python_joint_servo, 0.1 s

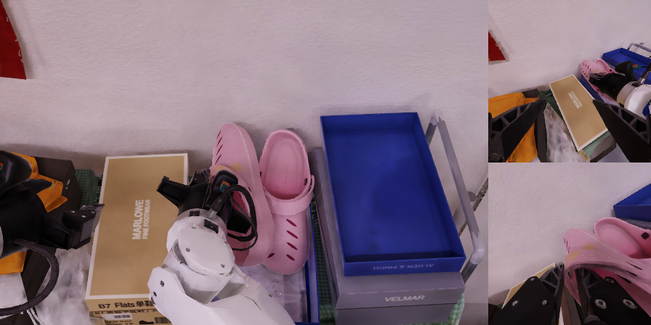R joints -21 -108 42 -35 73 3 -53, 715 99 143, 91 -5 -40, -23 -88 -42, 15. L joints -56 -32 53 -90 -112 36 -7, 583 267 271, 71 -34 -62, -42 -91 1, 88. Camera 177 40 861, 62 0 -78, 1 -100 0
right.servo_j([-0.366, -1.888, 0.734, -0.608, 1.282, 0.047, -0.927])
right.gripper.move(0.015)
left.servo_j([-0.975, -0.565, 0.928, -1.569, -1.949, 0.622, -0.130])
left.gripper.move(0.088)

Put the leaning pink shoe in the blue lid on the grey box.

right.servo_j([-0.354, -1.874, 0.748, -0.662, 1.294, 0.074, -0.967])
right.gripper.move(0.000)
